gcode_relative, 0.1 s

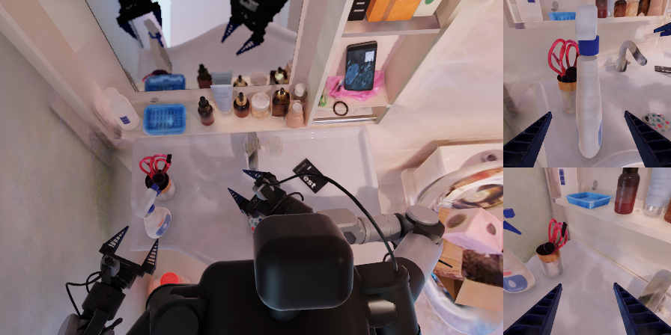R 335 75 200, 64 73 -25, 75 -66 0, 67. L 210 359 138, 89 -43 -12, -44 -90 -2, 94. Camera 13 59 1214, 33 -2 -94, -6 -100 0

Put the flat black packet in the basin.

T1 G91 G1 X8.8 Y-21.3 Z-25.0 A-2.4 B1.9 C-0.5 S67.8
T2 G91 G1 X0.0 Y0.0 Z0.0 A0.0 B0.0 C0.0 S94.8
